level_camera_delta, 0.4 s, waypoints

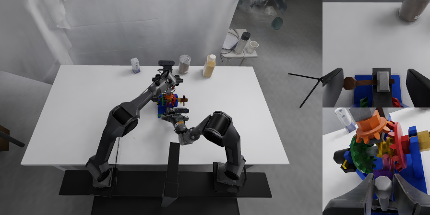R 70 857 513, -28 34 90, 92 36 15, 23. L 47 750 642, 3 76 65, 100 0 -5, 72. Camera 927, 1 85 52, 100 -2 0

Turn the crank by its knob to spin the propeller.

R498498501501500500499 L493507500499498500501
